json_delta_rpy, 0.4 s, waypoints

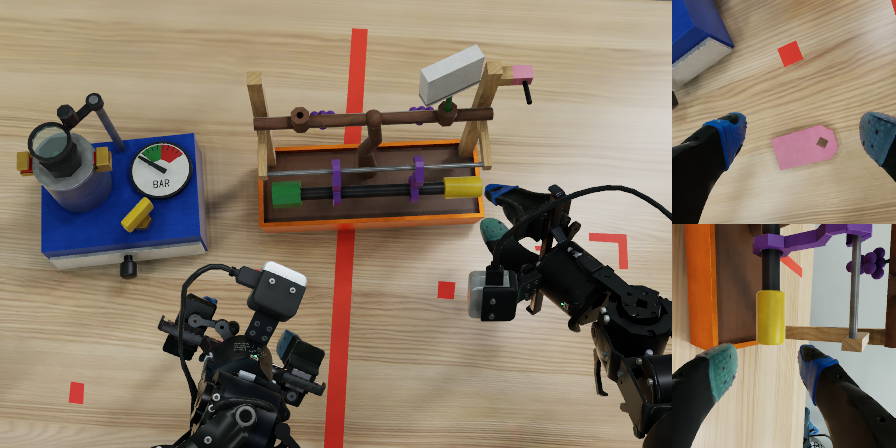R 364 -157 96, 71 58 -41, 46 7 89, 37. L 235 87 62, 57 9 -82, -27 -92 -29, 75. Camera 54 -15 910, 33 2 -94, 6 -100 0

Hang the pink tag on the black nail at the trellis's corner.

{"right": {"position": {"x": 0.0, "y": -0.7, "z": -0.1}, "rotation": {"roll": -0.1, "pitch": 0.0, "yaw": -0.1}}, "left": {"position": {"x": -41.8, "y": 18.5, "z": -18.6}, "rotation": {"roll": -15.9, "pitch": 6.0, "yaw": 17.4}, "grip": 0.80}}
